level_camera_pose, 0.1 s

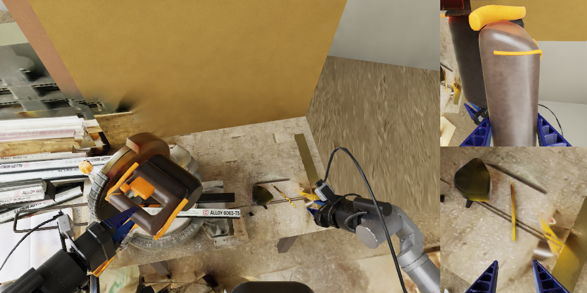R 298 1082 391, -44 74 51, 76 0 65, 35. L -205 759 255, 59 20 78, 12 -98 16, 42. Camera 1196, -1 87 50, 100 1 0
R575770348456574551576500565035 L449690314559520578512402516042

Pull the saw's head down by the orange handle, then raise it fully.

R575770348456574550576500565035 L450688316558525578515403519030
